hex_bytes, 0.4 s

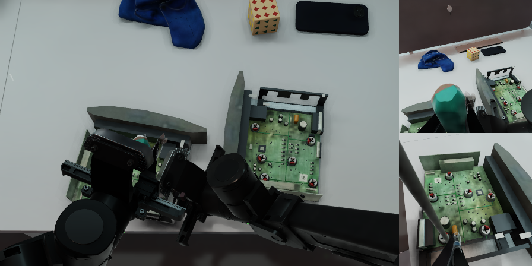R -71 784 218, -77 55 33, 39 -1 92, 0. L -86 596 222, 37 29 89, 92 0 -38, 19. Camera 847, -2 93 38, 100 2 0

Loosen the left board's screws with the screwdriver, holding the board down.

8008058017EB80E7FFFFF7F77CD802B467FE70BFFF
